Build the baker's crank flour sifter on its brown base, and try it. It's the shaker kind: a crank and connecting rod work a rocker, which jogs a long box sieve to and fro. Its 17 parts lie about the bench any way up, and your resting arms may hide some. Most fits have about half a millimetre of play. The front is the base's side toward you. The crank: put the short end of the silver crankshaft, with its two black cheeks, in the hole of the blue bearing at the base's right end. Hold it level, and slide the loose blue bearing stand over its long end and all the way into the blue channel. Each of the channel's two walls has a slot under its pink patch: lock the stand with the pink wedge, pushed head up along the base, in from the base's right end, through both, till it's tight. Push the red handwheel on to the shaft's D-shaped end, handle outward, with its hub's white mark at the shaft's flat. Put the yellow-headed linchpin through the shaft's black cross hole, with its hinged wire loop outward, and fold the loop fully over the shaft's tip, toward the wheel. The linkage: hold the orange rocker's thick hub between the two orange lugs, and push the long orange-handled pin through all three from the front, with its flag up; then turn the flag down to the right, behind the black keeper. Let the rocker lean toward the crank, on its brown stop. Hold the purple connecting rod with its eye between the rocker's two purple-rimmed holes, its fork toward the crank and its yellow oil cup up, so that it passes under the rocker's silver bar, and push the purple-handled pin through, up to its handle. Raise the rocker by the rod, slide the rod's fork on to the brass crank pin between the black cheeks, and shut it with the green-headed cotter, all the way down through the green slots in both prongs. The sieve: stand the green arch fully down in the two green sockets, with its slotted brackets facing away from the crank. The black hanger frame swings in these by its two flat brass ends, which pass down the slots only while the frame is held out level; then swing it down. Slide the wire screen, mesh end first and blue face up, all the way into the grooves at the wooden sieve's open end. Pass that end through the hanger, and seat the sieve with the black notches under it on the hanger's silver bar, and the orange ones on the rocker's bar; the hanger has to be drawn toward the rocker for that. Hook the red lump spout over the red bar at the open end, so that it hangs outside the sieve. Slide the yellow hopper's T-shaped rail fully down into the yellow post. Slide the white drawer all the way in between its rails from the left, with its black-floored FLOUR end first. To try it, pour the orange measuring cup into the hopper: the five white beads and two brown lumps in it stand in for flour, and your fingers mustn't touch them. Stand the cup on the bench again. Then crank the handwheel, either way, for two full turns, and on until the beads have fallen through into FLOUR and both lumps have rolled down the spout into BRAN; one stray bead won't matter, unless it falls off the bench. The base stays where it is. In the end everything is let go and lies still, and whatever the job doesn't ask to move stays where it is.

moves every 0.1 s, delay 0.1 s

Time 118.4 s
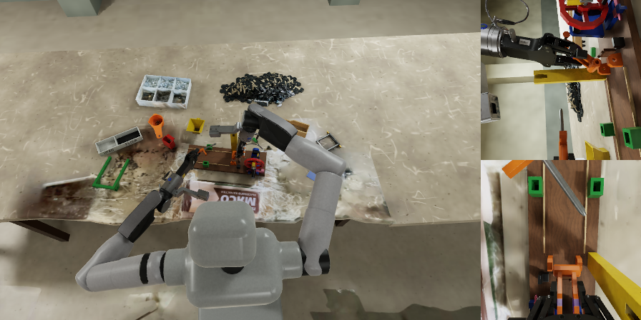C561 R493767405479598503511499599026e570702354 L454753401547506588495600495012e378747275

R502500501
hold
hold
hold
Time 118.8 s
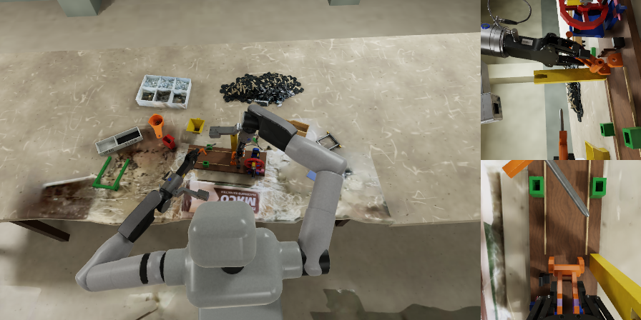C561 R493768405480598503511499599026e570700353 L454753401547506588495600495012e378747275

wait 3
R500504500
R500508500
R500507499
R500507499e498494500
R500507500e497492500
R502506500
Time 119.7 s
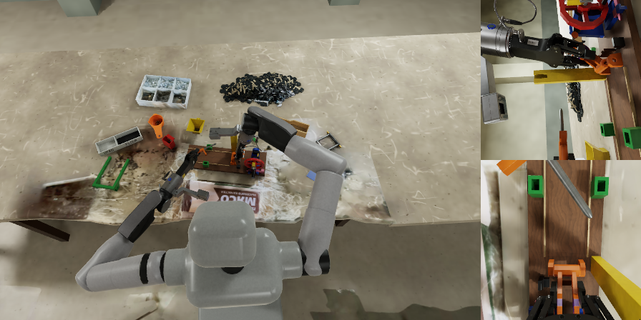C561 R493771405479598503511499599026e569699353 L454753401547506588495600495012e378747275

R501506500
R500507500
R500507500499500499490
R500504500e496496501
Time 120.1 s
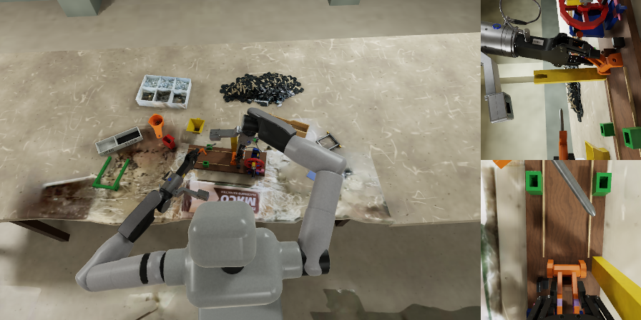C561 R493773405480598503511499599026e569699353 L454753401547506588495600495012e378747275

hold
hold
hold
hold
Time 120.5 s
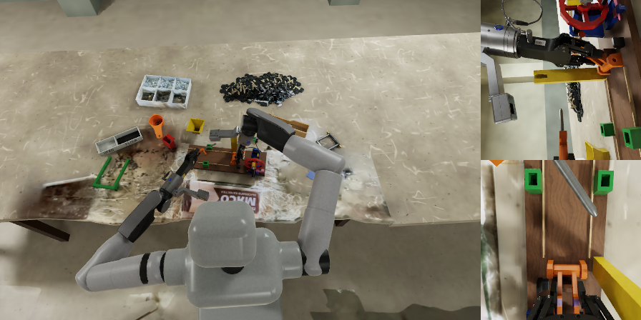C561 R493774405481598503511499599026e568698354 L454753401547506588495600495012e378747275

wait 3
L500499500500504495490
L500499500499509490490
L496500501497512485490
L494498502496514482490
L493498501494515480490
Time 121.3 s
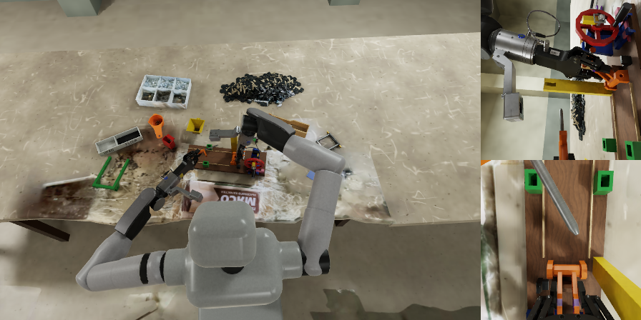C561 R493774405481598503511499599026e568698354 L455752400561499579512599492012e378748276

L493498500492516479490
L493499499488515480490
L493499499485513482490
L495498497481510484490
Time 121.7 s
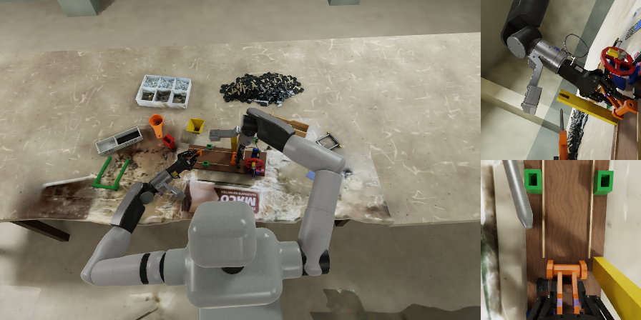C561 R493774405481598503511499599026e568698354 L453751398576488564537589473012e379749280

L496498497478506485490
L498498497477501487490e492487494
L500500497475498488490e491486489
L502500497476494488490
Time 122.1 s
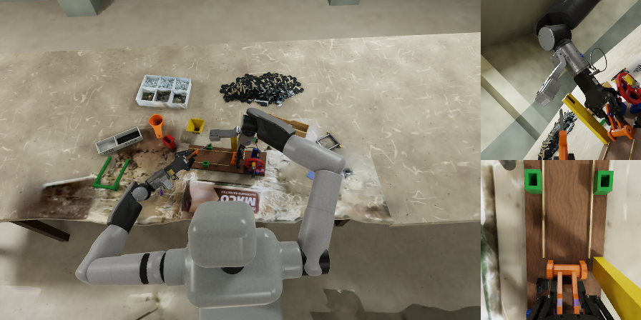C561 R493774405481598503511499599026e568698354 L451750398576490564554564446012e377745280

L503501499477490488490
L506502498478488487490
L508503498479487487490
L512505498480485486490
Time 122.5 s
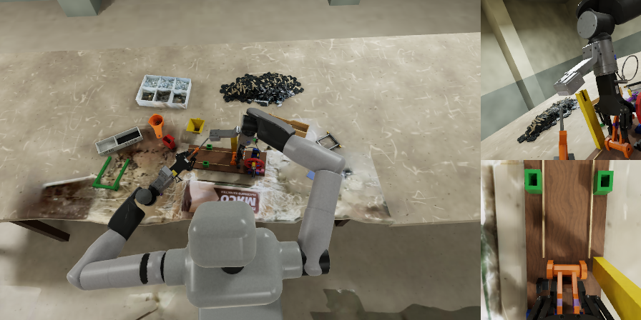C561 R493774405481598503511499599026e568698354 L452751399563499577574532440011e375742276

L514505497482484485490
L520508494483484484490e521536495
L524512492483483484490e531547497
L532517485484483486490
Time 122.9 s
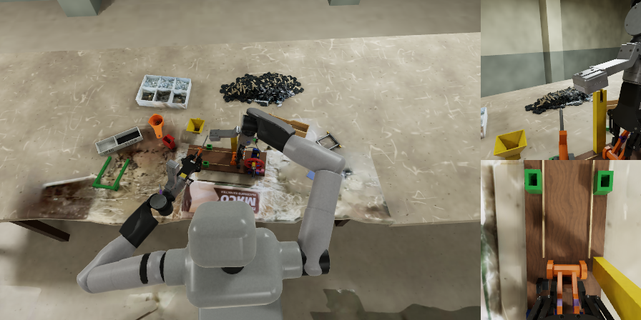C561 R493774405481598503511499599026e568698354 L456755398542509590591500458011e381750274

L538522480484484490490
L544526472484488497490
L548529467485490502490
L547529464486494507490e559535501
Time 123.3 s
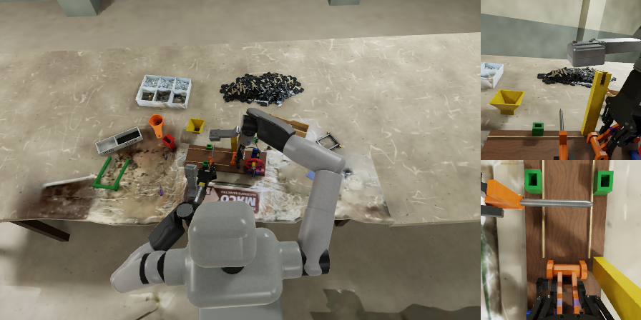C561 R493774405481598503511499599026e568698354 L469766390520528594598486483011e399769276

L546530463485498511490
L536525469488499511490
L530520475491501509490
L516511486495501505490e526507489
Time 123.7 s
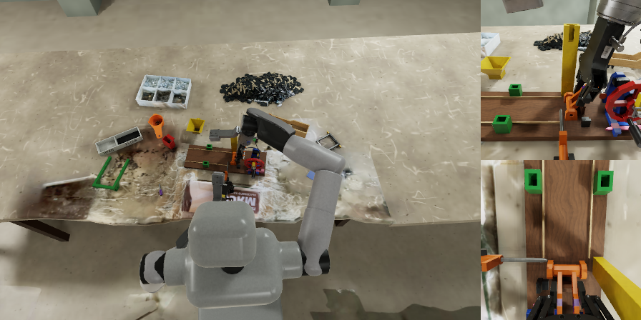C561 R493774405481598503511499599026e568698354 L484777378510547588599498490011e419779276

L506504495e514503490
L501502498
hold
hold
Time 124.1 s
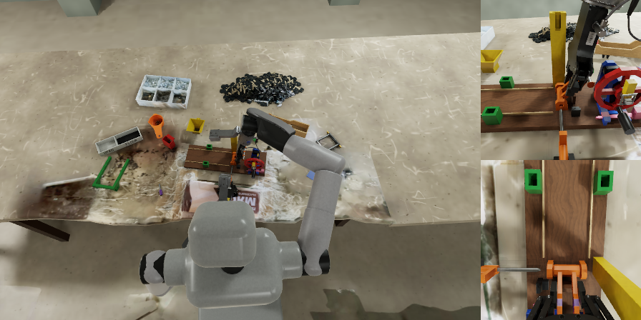C561 R493774405481598503511499599026e568698354 L487779376509550586599500489011e425781274

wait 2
L500501503499501500490
L501502507
L500500506
L501500503
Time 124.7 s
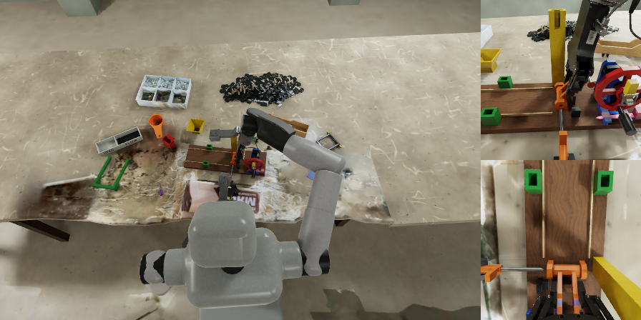C561 R493774405481598503511499599026e568698354 L487779377510551586599500488011e425781275

L501500501
hold
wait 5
L500499500499501500490
L500499501
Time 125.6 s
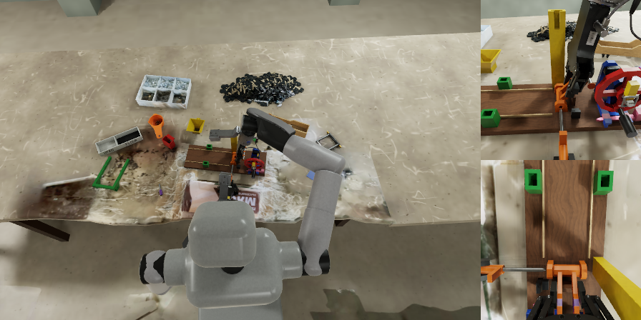C561 R493774405481598503511499599026e568698354 L487780377510551585599500488012e425781275

L499498503
L500499504
L500500503e507501495
L500500504e507501495
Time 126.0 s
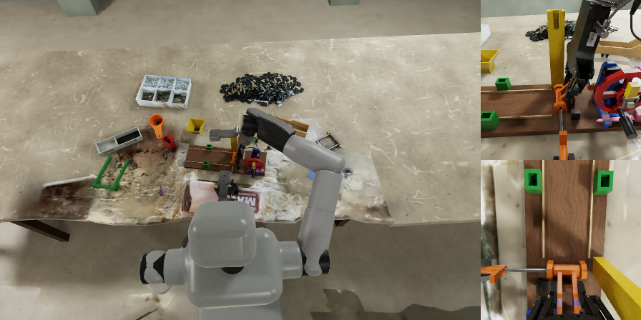C561 R493774405481598503511499599026e568698354 L487779378511551585599500487012e426781276

L500502503
L500501504
L500500503
hold
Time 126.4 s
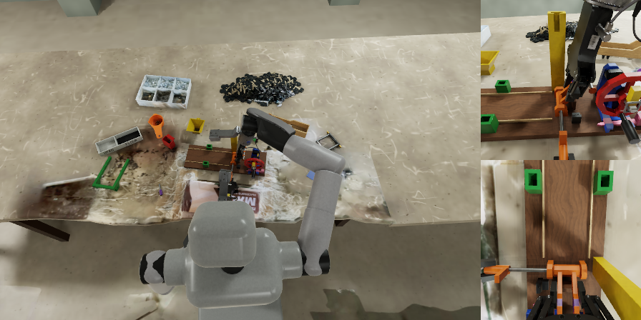C561 R493774405481598503511499599026e568698354 L487779380511551585599500488012e428781276

hold
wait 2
L500501502
L501501504
L501500504
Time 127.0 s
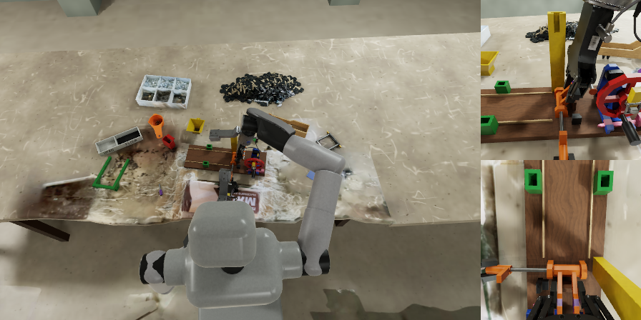C561 R493774405481598503511499599026e568698354 L487779380511551585599500487012e428782276

L500500503
L500501503
L501501504
L501501504
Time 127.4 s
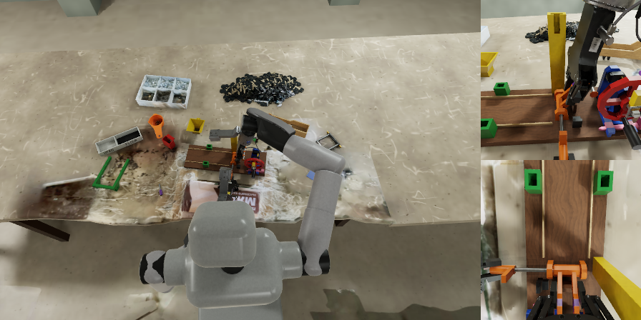C561 R493774405481598503511499599026e568698354 L487779382511551585599500487012e429782277

L501501504
L500501502
hold
hold
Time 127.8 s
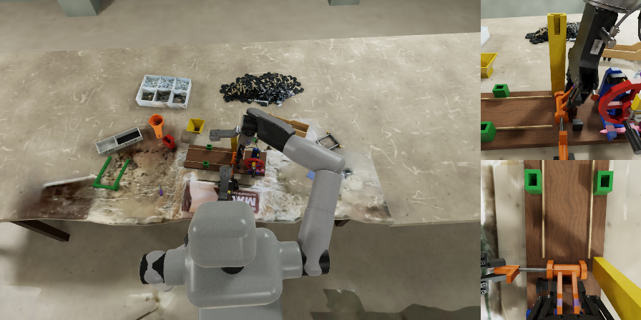C561 R493774405481598503511499599026e568698354 L487779383511551585599500488012e429782278

hold
R500500500500500500514
R500501500500500500505
hold
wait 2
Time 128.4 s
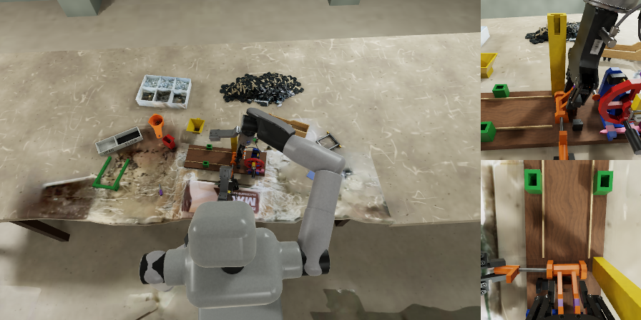C561 R493774405481598503511499599031e568698354 L487779383511551585599500487012e429782278

hold
L500500501
L501500503
L501500505
L501500505
L500500503
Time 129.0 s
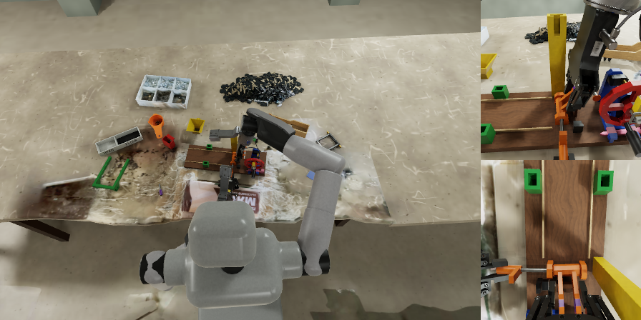C561 R493774405481598503511499599031e568698354 L488779384511551585599500487012e430782279

L501500503
L501500504
L501500505
L501500505
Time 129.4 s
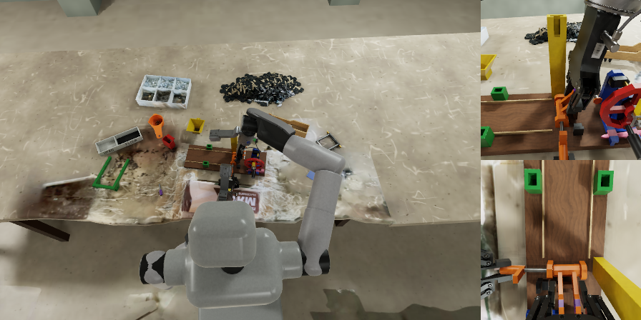C561 R493774405481598503511499599031e568698354 L488779385511551585599500487012e430782280

L501500503
L500500502
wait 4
L500500502
L501500504
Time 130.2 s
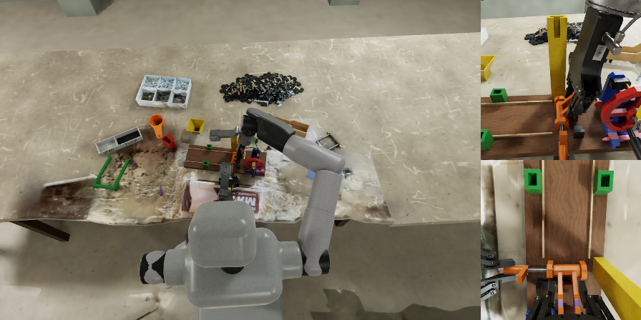C561 R493774405481598503511499599031e568698354 L488779386511551585599500487012e430782281

L501500505
L500500504
L500500503
L500500504
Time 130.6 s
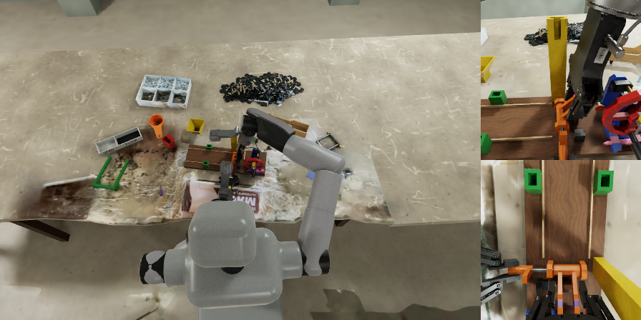C561 R493774405481598503511499599031e568698354 L488779388511551585599500487012e431782282

L501500505e497499508
L501500505e496499508
L500500504
L500500504
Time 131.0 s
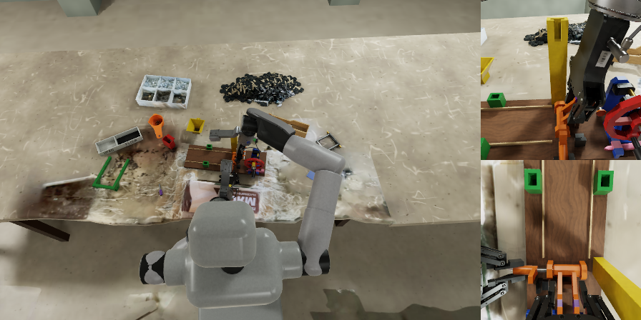C561 R493774405481598503511499599031e568698354 L488779390511551585599500487012e430782285

L501500504
L501500504
L500500503
L500501501
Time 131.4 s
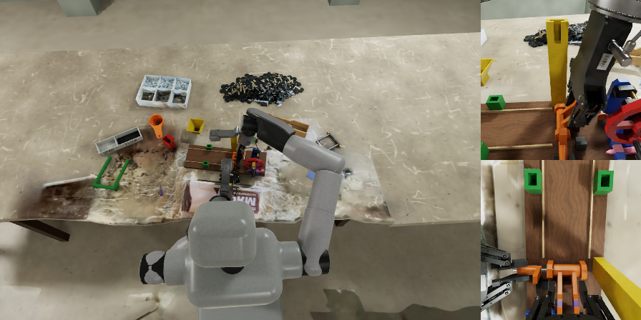C561 R493774405481598503511499599031e568698354 L488779391511551585599500487012e431781286

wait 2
L500500502
L501500504
L501500504
L501500504
L501500504
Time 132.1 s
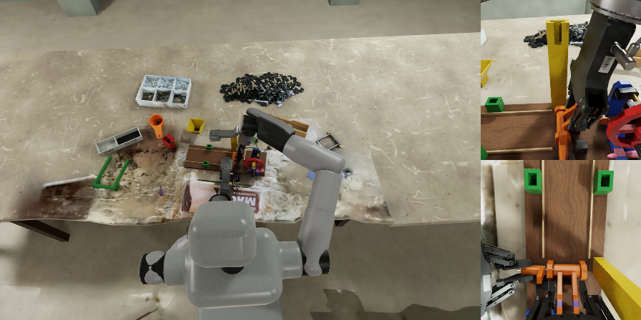C561 R493774405481598503511499599031e568698354 L489779393511551585599500487012e431781287

L500500503
Le496499504
Le496499504
hold
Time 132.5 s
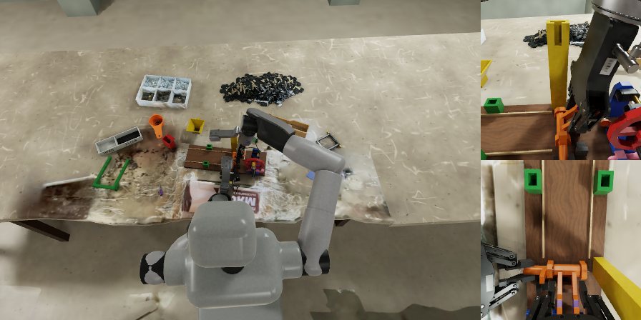C561 R493774405481598503511499599031e568698354 L489779393511551585599500487011e431781288

hold
hold
R501494500 L500500500500500500514
R503489500 L500500500500500500512
R504482500 L500499499500500500510
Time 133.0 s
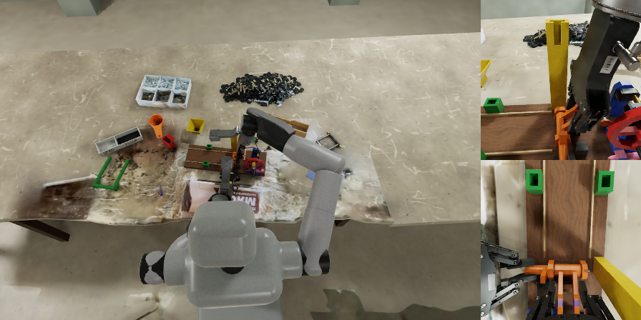C561 R493773405481598502511500599031e568697353 L489780393511552585599500487017e430781288

R505478500 L500497498
R505478500 L499495494
R505479501e500479494 L499493491
R504488501e498482495 L499490486
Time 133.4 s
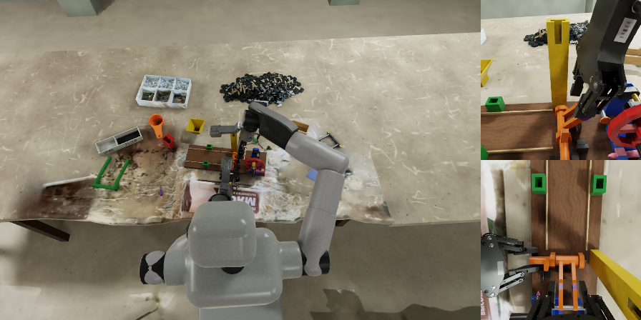C561 R495765404480598502511500599031e569693352 L488779392510552585599501487022e430781287

R503494503 L499488483
R501499501 L499487482
L499487481
L500491488
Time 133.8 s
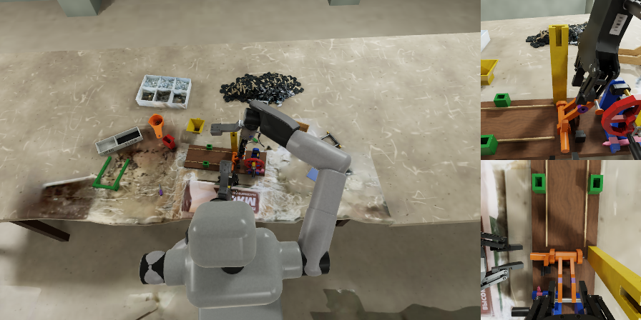C561 R496763405480598503511500599031e569689351 L487775386510552585599501488022e430782284

Re497494499 L502496495
Re497494499 L501498499
R501499502 L501498499
L501498499
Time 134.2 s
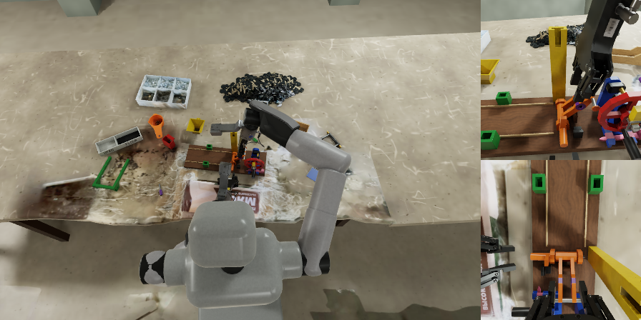C561 R496763405481598503511500599031e568688351 L487774384511552585599501487022e431782282

L501498499
L501498499
L501498500
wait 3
R504491504502500502500 L501489502501503500500
R507482509504499504500 L503480504501506500500
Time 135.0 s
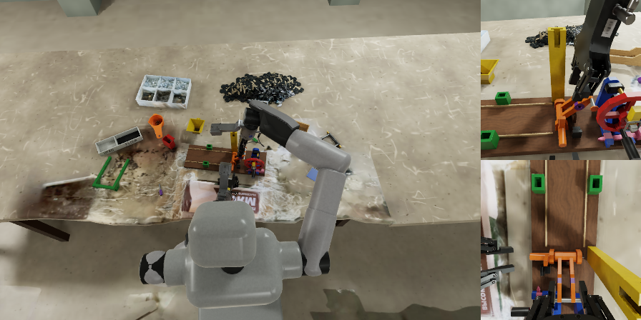C561 R496763405480598503511499599031e569688350 L488773384512552585599500486022e431782283

R514469520508498508500 L506467515502513501489
R519463526511498511500 L509460523503519502489
R526457533515499513500 L505458529503522505492
R528456535517498514500 L504462530502523508500e437452581
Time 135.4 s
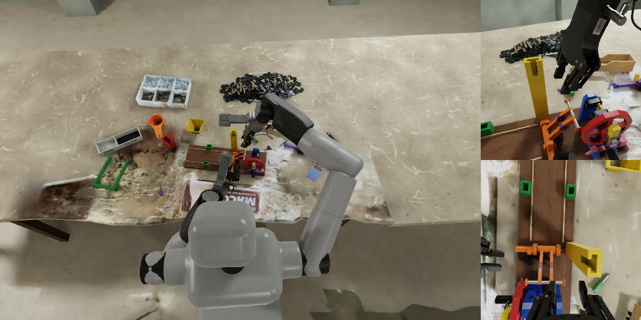C561 R501751414468594514508488599031e577686347 L493763388531552579593501463013e427778295

R528458533517498514500 L496469532502521512500e432434577
R527461530516499513500 L493475529501519514500
R522470522513499510500 L490486523498515516500
R518477517510500508500 L488492519496512517500
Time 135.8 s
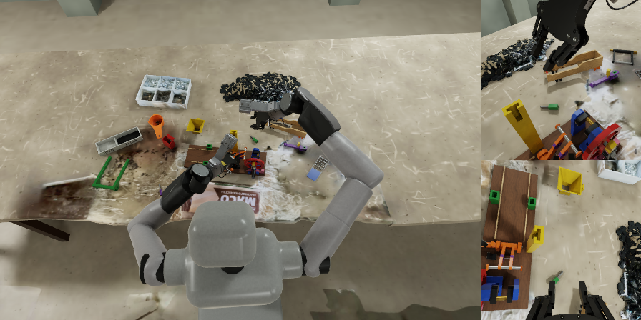C561 R510735427450580532509467594031e590688340 L494754397546560565576512436012e405755321

R510489509505500504500 L483502514493507518489e474422529
R504498503 L478510510491503518489
L477518503492497514500
L479525496491493510500e497473506
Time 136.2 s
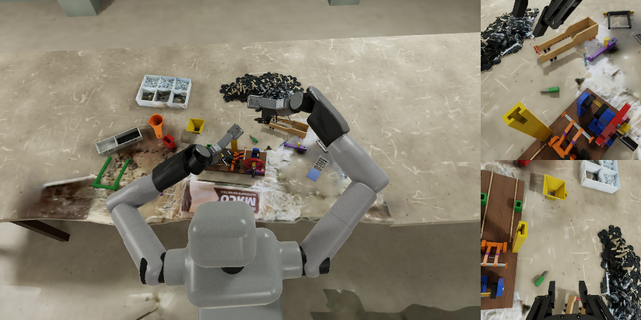C561 R514730430446576538510462592031e593689338 L489757400537577552566518427000e396729331

L490529494493494505500e498484503
L494525500497495503500
L498515499498498501500
L500506499
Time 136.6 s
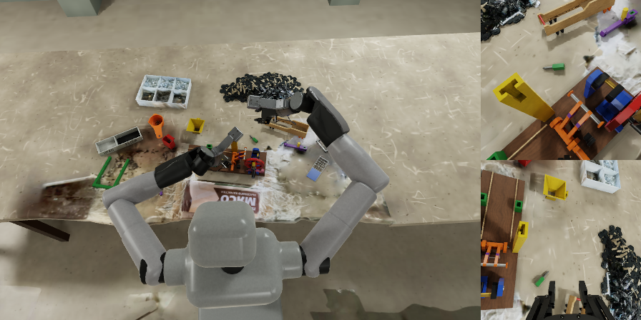C561 R514730430446576537510462592031e593690338 L485767398528583548570517430000e395723333

hold
hold
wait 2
L501505502
L502511504
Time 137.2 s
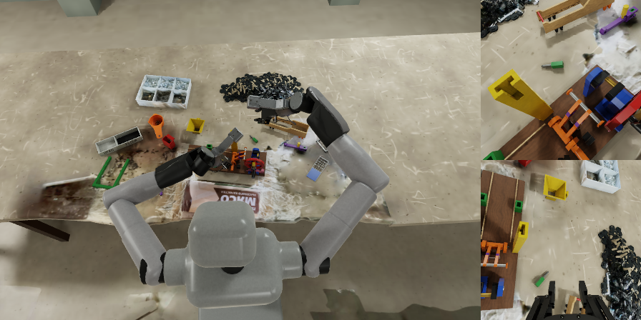C561 R514730430446576537510462592031e593690338 L485768398528584547570516430000e396723333

L502509502e500490502
L503510501e499485503
L500509505
L500507503
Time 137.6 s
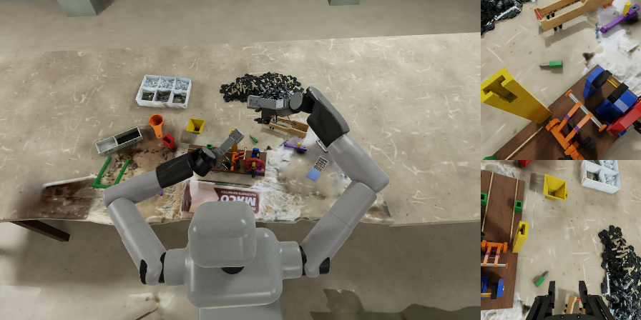C561 R514730430446576537510462592031e593690338 L486772400528583547570516430000e396721334

L506502500
L510500498e506483507
L509500498e505480506
L505498501
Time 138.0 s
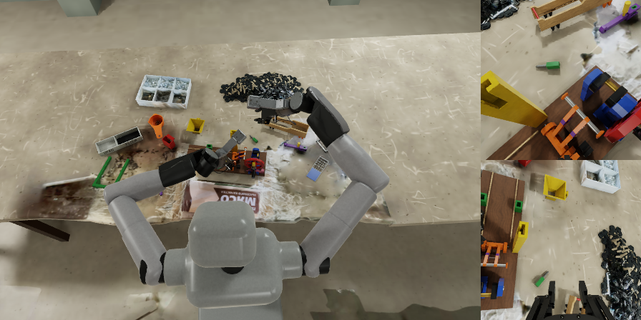C561 R514730430446576537510462592031e593690338 L488773400528584547570515430000e397719335

L507499500
L509500498
L506500499e504488504
L505501499e504486503
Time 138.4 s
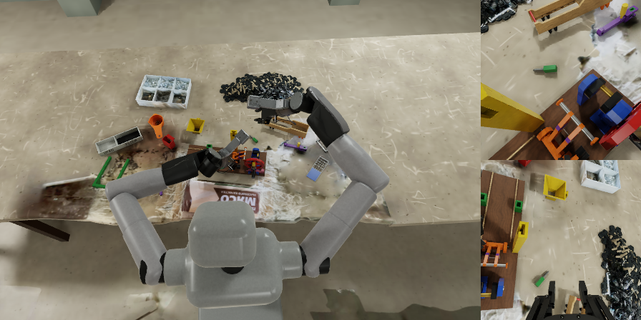C561 R514730430446576537510462592031e593690338 L491773399528584547570516430000e399717337

L503501501
L505502499
L505502499
L504502499
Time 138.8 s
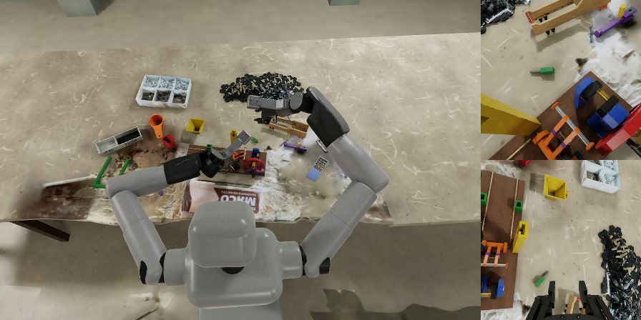C561 R514730430446576537510462592031e593690338 L493774399528584547570516430000e401714338

L503503499e503493502
L503504499e503492502
L502503500
L503503500
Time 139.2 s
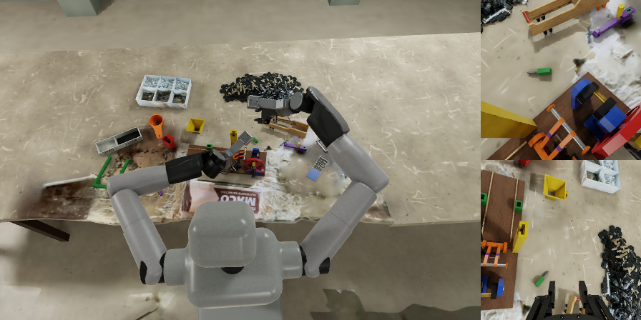C561 R514730430446576537510462592031e593690338 L494775399528584547570516430000e402712339

L503503500
L503503499
L502504499
L502505499
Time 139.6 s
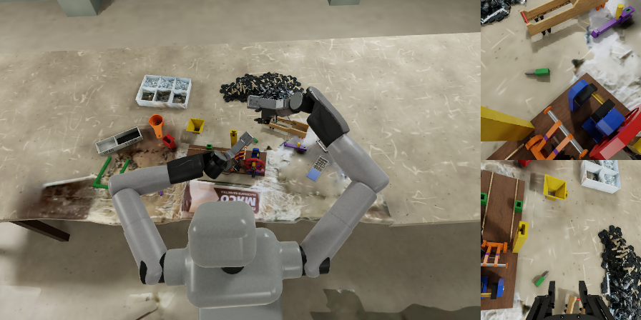C561 R514730430446576537510462592031e593690338 L496776399528584547570516430000e403712339

L501505500
L501505500
L501503500
L500503498
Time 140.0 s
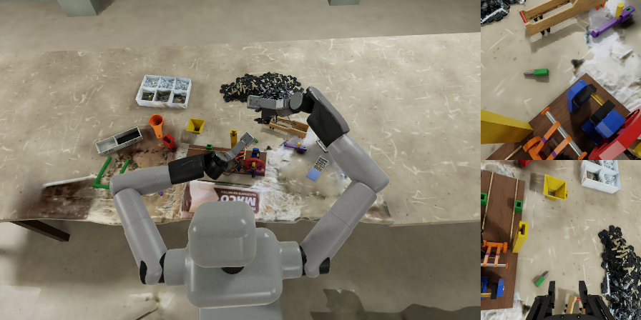C561 R514730430446576537510462592031e593690338 L496777399528583548570516431000e403713340

L500503498e501495501
L500503498e501495501
L499503498
L499503498
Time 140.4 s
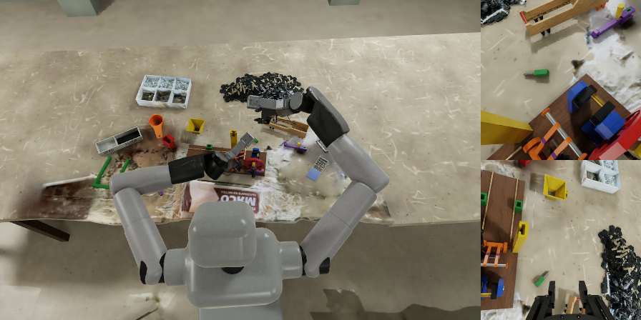C561 R514730430446576537510462592031e593690338 L496777400528583548570516431000e404712340

L499503498
L499503498
L499503498
L499503498
L499503498
L499502498
L499502498
L499503498
L498493496
L496484494
L496475494
L496470495
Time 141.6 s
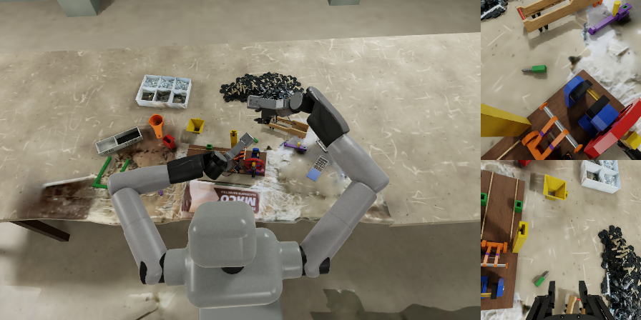C561 R514730430446576537510462592031e593690338 L495774397527585546570515430000e403710339

L498479498
L500489502
L500496502
L500496502
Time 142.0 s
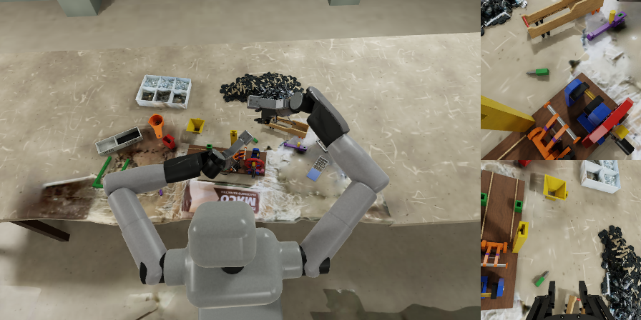C561 R514730430446576537510462592031e593690338 L494769396528584547570516430000e401707338

L500496502
L501496501
L501496502
L501497501
L501497501
L501497501
L501497501
L501497501
L501498501
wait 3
R510494497499501500500
R520488493498501501500
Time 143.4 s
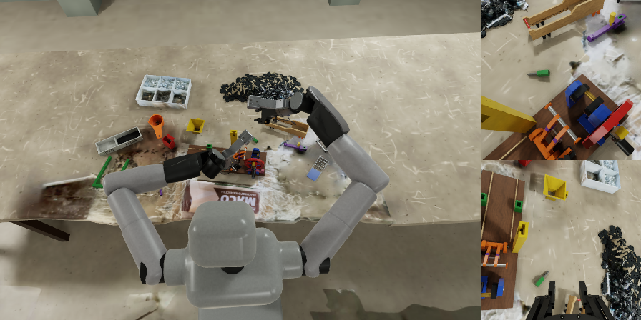C561 R514730430446576537510462592031e594690338 L494768396528584547570516430000e401707338

R539494491496503503500
R553505490494504504500
R562518489491505504500
R563524490491505504500
